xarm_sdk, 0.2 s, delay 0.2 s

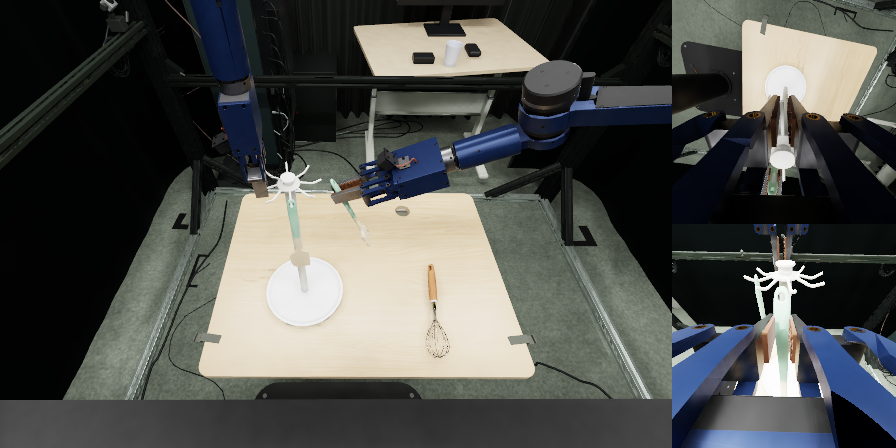R 433 -6 393, 1 91 -40, 100 -1 0, 13. L 429 134 412, 0 0 -100, 99 14 0, 8. Base. Camera 24 1 803, 63 0 -77, 0 -100 -1
right.set_servo_cartesian([433.4, -5.6, 393.2, -179.7, -66.1, 89.0])
right.set_gripper_position(144)
left.set_servo_cartesian([429.2, 134.2, 412.2, 179.9, 0.0, 97.9])
left.set_gripper_position(85)
base.move(0.0, 0.0, 0.0)

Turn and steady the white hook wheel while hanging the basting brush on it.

right.set_servo_cartesian([433.2, -2.0, 392.1, -179.5, -66.1, 88.8])
right.set_gripper_position(0)
left.set_servo_cartesian([433.3, 134.8, 412.2, 179.9, 0.0, 93.4])
left.set_gripper_position(95)
